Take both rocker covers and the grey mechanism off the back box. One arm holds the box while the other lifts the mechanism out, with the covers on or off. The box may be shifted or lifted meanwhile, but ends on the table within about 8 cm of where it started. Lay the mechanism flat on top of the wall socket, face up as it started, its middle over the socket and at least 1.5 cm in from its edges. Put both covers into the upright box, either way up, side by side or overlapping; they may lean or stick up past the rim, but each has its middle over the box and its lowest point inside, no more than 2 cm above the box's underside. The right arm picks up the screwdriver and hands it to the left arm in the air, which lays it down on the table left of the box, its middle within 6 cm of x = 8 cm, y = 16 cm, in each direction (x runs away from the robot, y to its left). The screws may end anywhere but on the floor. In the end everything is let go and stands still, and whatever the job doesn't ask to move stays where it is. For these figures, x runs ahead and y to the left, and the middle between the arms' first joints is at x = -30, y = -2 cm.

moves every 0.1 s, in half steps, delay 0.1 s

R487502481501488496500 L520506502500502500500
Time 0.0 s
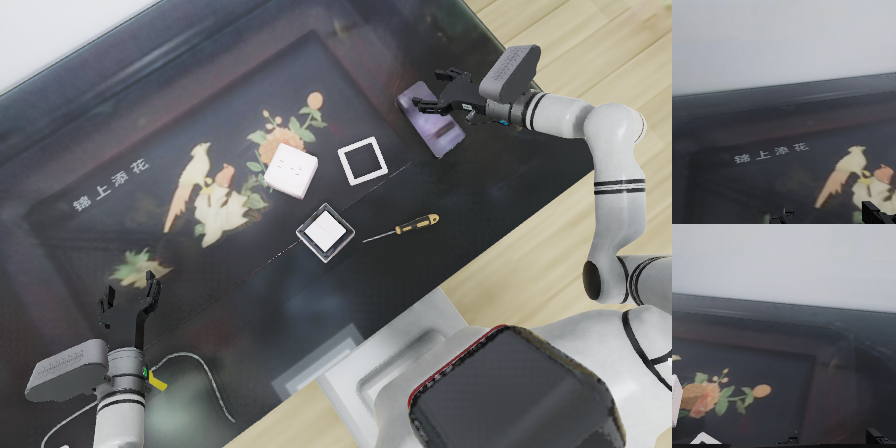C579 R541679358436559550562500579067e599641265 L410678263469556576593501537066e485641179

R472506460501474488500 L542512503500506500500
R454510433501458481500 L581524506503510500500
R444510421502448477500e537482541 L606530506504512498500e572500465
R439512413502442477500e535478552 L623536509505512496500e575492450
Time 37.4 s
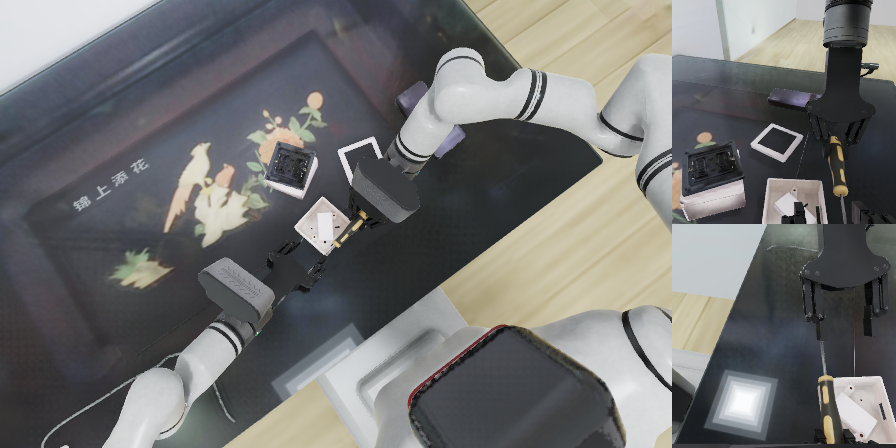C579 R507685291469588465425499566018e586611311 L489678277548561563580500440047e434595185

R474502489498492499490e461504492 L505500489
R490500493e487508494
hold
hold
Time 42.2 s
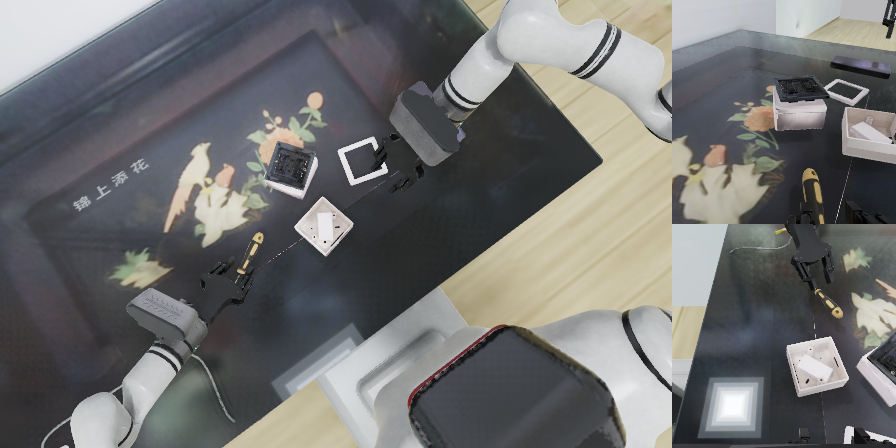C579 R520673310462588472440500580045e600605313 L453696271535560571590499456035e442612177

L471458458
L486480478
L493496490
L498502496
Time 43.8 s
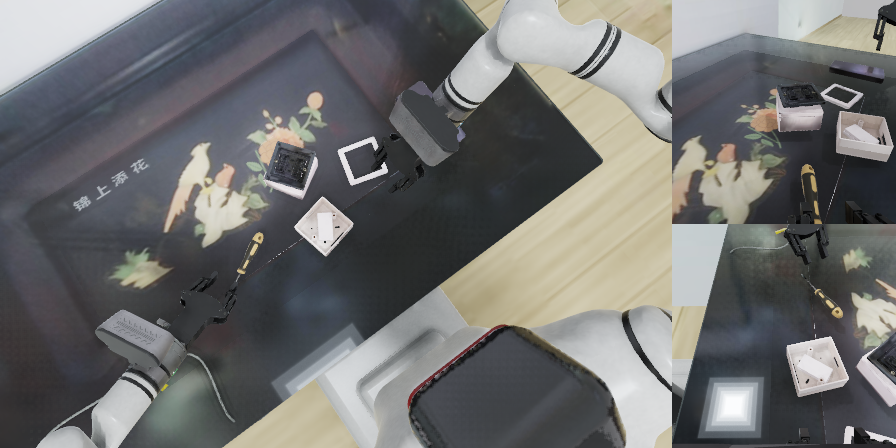C579 R520673310462588472440500580045e600605313 L448689265534561571590500457035e440604169

done
